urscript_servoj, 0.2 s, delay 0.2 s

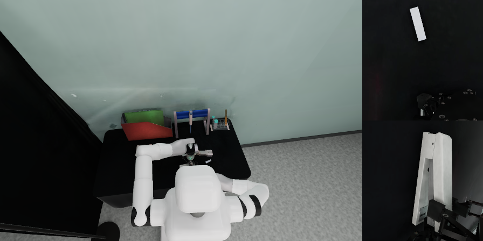R joints 25 40 -74 -112 -44 56 27, 391 -68 20, 71 17 -68, 66 16 73, 0. L joints -89 5 116 -76 -65 60 -27, 384 -29 42, 0 0 -100, -100 -7 0, 20. Camera -119 52 1247, 62 -3 -79, -7 -100 -2
servoj([0.4424, 0.6913, -1.2984, -1.9586, -0.7646, 0.9760, 0.4796]) # right
rq_move(255) # right
servoj([-1.5508, 0.0867, 2.0185, -1.3334, -1.1334, 1.0511, -0.4633]) # left
rq_move(181) # left

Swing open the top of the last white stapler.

servoj([0.4170, 0.6841, -1.2729, -1.9535, -0.7957, 0.9601, 0.5046]) # right
servoj([-1.5379, 0.3090, 1.9653, -1.5120, -1.1264, 0.8804, -0.4010]) # left
rq_move(255) # left
